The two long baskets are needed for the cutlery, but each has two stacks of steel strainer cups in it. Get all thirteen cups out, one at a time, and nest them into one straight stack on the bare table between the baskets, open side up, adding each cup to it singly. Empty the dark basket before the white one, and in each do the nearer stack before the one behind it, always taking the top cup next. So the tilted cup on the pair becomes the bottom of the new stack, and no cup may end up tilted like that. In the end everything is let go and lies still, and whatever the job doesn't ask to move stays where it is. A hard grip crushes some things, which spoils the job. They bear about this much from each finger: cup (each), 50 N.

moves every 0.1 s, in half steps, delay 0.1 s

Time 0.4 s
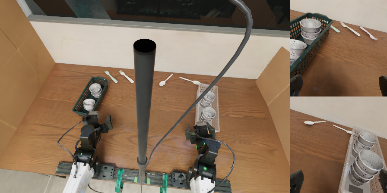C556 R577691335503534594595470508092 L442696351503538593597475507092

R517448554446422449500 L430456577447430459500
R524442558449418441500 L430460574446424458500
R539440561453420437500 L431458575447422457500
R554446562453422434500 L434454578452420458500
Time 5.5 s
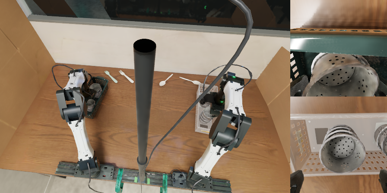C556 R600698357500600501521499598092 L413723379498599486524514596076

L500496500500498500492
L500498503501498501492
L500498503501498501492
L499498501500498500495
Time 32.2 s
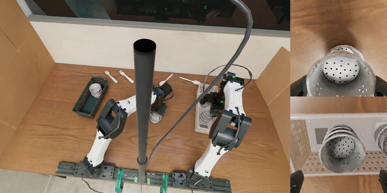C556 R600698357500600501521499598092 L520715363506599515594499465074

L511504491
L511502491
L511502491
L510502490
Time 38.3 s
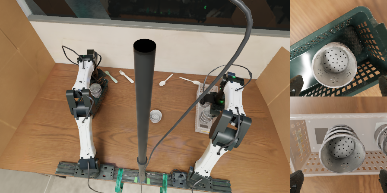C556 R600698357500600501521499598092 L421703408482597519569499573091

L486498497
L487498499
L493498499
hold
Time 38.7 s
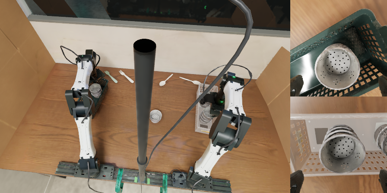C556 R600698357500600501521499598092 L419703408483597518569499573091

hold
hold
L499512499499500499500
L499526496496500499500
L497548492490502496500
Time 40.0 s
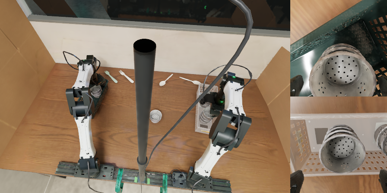C556 R600698357500600501521499598092 L419714406486598513569501572091

L500506500
L500506500
L501506499
L501506499
L501504499
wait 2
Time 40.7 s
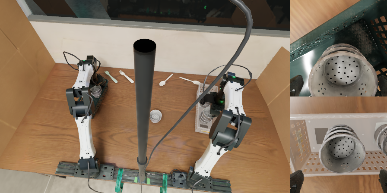C556 R600698357500600501521499598092 L419715406486598512569501572091

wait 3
L501498501500500500495
L501498501500500500495
L500498503500500500492
L500496503500500500492
L500494503500500500492
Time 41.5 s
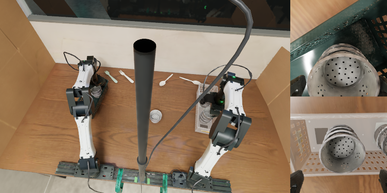C556 R600698357500600501521499598092 L419716406486598511569502572081

L500490503503500500492
L500490503503500500492
L500492500500500500492
L500492500500500500492
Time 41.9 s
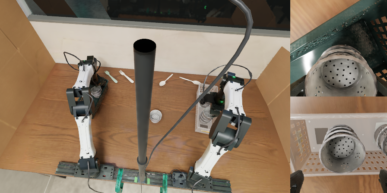C556 R600698357500600501521499598092 L419716406486598512569502572074

L500494503503500500495
L500498500500500500495
L500500497500500500506
hold
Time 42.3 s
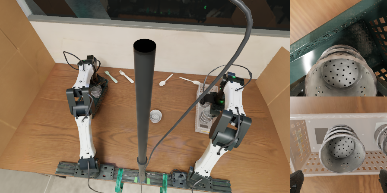C556 R600698357500600501521499598092 L419715407486598512569501572074

L499480504
L499460510504500501500
L506426517513502501500
L513408515516504501500
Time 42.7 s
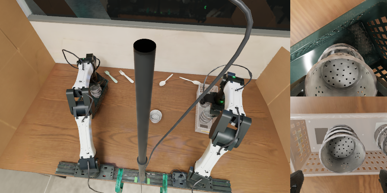C556 R600698357500600501521499598092 L419709408485598514569500572074

L574418505510520501500
L627430505508534500500
L682456489501556501500
L701462482500568500500
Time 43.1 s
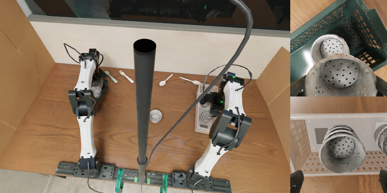C556 R600698357500600501521499598092 L434702408487598516579500562074

L693466460503576500500
L681470445504580499500
L672470434507586499500
L672468428508590497500
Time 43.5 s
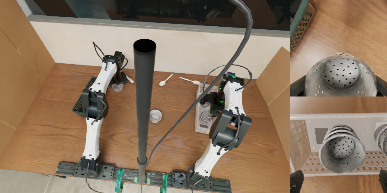C556 R600698357500600501521499598092 L466702401494598518597501525074

L666476417508590497500
L661484408507588496500
L651488396507582496500
L643490391507576496500
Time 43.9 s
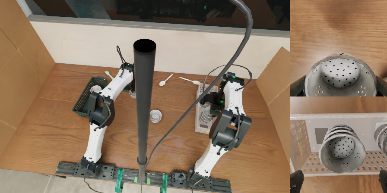C556 R600698357500600501521499598092 L494703387504598519598500479074

L631494384507560496500
L621496383507548496500
L594508399506528494500
L572518419506514494500
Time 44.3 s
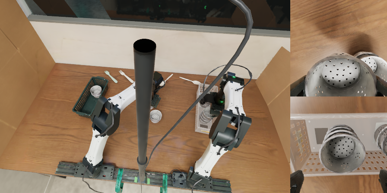C556 R600698357500600501521499598092 L516707369511598518587500450074

L541518447504502496500
L522514466503496497500
L511498486504494496500
L504488493506496497500
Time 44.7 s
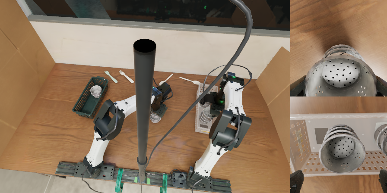C556 R600698357500600501521499598092 L521712362512598517586498449074

L504484496506498497500
L504484496506498497500
L504484496506498497500
L503484497506498497500
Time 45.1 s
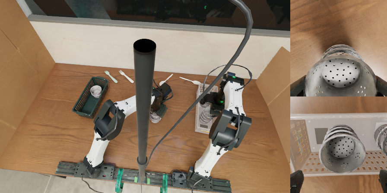C556 R600698357500600501521499598092 L521713362512598517586498450074

L501484496506500497500
L501484499506500497500
L500488500
hold
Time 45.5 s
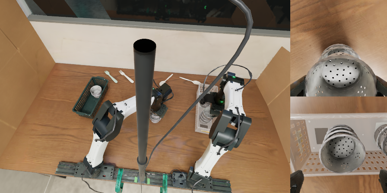C556 R600698357500600501521499598092 L522710361513597519586498450074

hold
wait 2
L500508500
L500514500499500501500
L499516499
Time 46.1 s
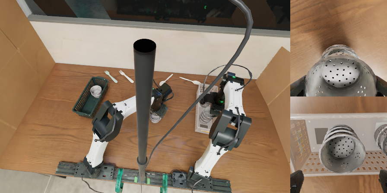C556 R600698357500600501521499598092 L522710362513597520586498450074

L499520499496500504500
L499524499494500506500
L499526499494500506500
L499532499494500506500
L497538497494500509500
L497540497492500509500
L496546496490500510500
L496552496490500510500
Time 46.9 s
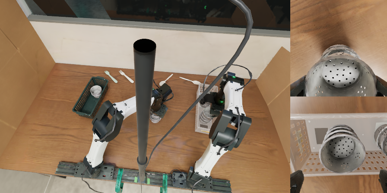C556 R600698357500600501521499598092 L522712362513597520586499450074

L496550496490500510500
L496550496490500510500
L496552496490500510500
L496550496490500510500
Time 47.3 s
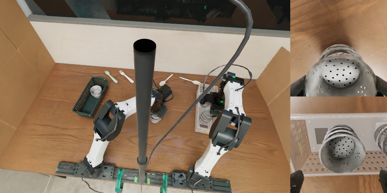C556 R600698357500600501521499598092 L521714361511598518587500450074

L494550494490500510500
L494550494490500510500
L494550494490500510500
L494552494490500510500
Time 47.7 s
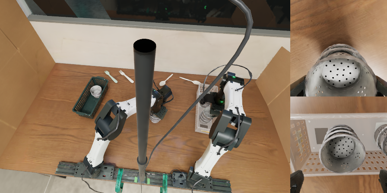C556 R600698357500600501521499598092 L521716361510598517587500450074

L494552494490500510500
L493554493489500511500
L493558493489500511500
L500500500500500500500
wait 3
L500504500499500501518
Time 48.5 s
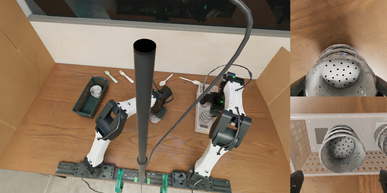C556 R600698357500600501521499598092 L521717361509598516587500450074

L500502500500500500518
L500502500500500500511
hold
L507474507503500497500
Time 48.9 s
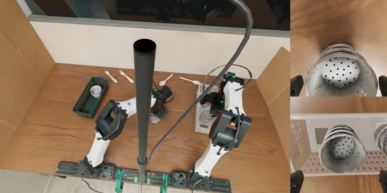C556 R600698357500600501521499598092 L521717361509598516587500450091

L514446514507500493500
L511416520507500493500
L507394524507500493500
L474402561507482493500
L441420597508464491500
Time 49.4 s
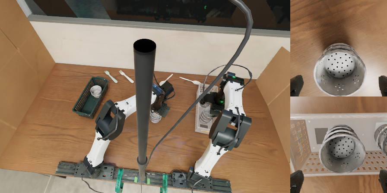C556 R600698357500600501521499598092 L522707362510598517587500450091

L398454624506440494500
L371486634503424497500
L358512624500410500500
L351528614496402501500
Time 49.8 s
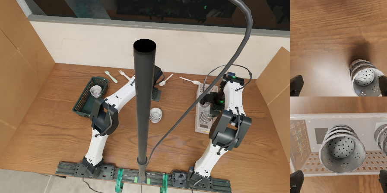C556 R600698357500600501521499598092 L504696383507596526599497483091

L341530604496394501500
L334522603500388500500
L327514593504386499500
L322512586506386497500
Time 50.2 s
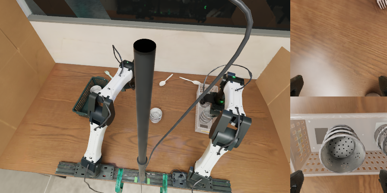C556 R600698357500600501521499598092 L477698398493597525592497538091

L314514569506390497500
L308516558507396499500
L305522535504408499500
L305526521504420499500
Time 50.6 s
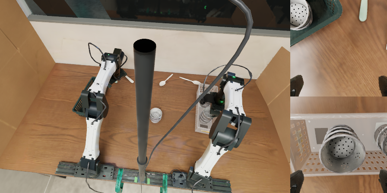C556 R600698357500600501521499598092 L447697407482596522559493580091

L333544504497444500500
L361562495492466500500
L409572492486484500500
L442572488483494500500
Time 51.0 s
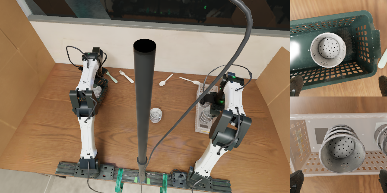C556 R600698357500600501521499598092 L423701407477596517536492593091

L469556495487500499500
L480548494489502500500
L483542494490502499500
L483538494490502499500
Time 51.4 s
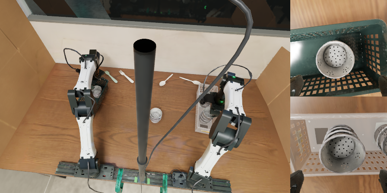C556 R600698357500600501521499598092 L421704406477596516536493593091

L484534496490500499500
L483530497493500499500
L487528499493500499500
L493516499
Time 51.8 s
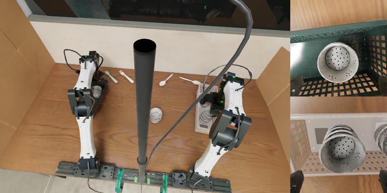C556 R600698357500600501521499598092 L419706406477596513536496593091

L500510500
hold
hold
hold
